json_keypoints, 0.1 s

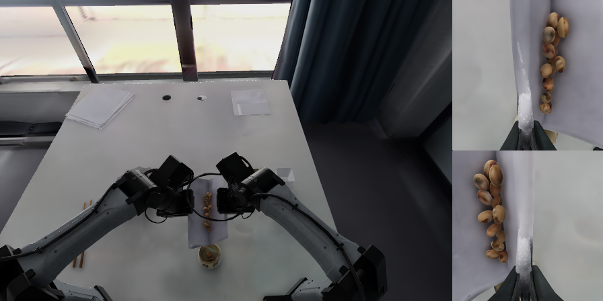R 249 -77 188, 23 30 -92, 8 -95 -29, 8. L 249 41 186, 23 -30 -93, -8 -95 29, 8. Camera -71 -62 857, 63 -2 -78, -4 -100 0
{"right": {"points": [221.3, -112.8, 299.0, 248.2, -63.2, 192.2, 250.5, -90.1, 184.0]}, "left": {"points": [221.0, 76.3, 297.6, 247.8, 27.2, 190.5, 250.0, 54.0, 182.4]}}

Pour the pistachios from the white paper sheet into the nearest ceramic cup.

{"right": {"points": [199.7, -113.6, 301.1, 237.6, -69.0, 195.8, 239.6, -88.2, 190.3]}, "left": {"points": [199.4, 76.6, 300.3, 237.0, 31.2, 195.3, 238.9, 50.3, 189.6]}}
